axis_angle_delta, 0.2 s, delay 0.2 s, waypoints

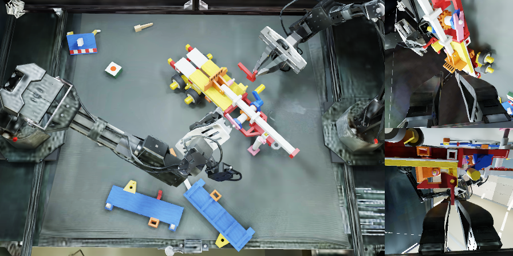R 127 -168 139, -67 73 -14, -73 -68 -7, 4. L -8 -51 166, 79 -40 -47, -11 66 -74, 20. Camera -362 5 993, 35 0 -93, 1 -100 0

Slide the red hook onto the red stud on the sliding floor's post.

right position: -0.8 0.5 0.2; rotation: 0.88 -0.14 0.46 1.2; gripper: 0.0
left position: 0.0 0.0 -0.1; rotation: -0.06 -0.15 -0.99 0.2; gripper: 2.0
